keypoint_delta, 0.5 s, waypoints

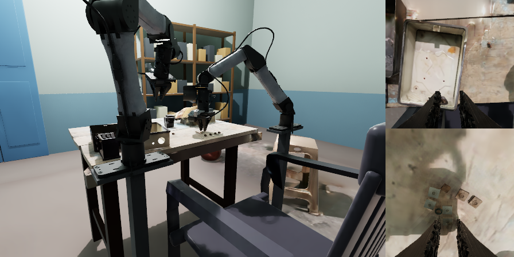R 52 229 975, 0 100 1, -83 0 55, 20. L -137 60 795, -21 93 30, 84 1 54, 22. Camera 245, 0 23 97, 100 0 0

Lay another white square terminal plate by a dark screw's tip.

R500504498484500512517500490 L500500500496500498504500503
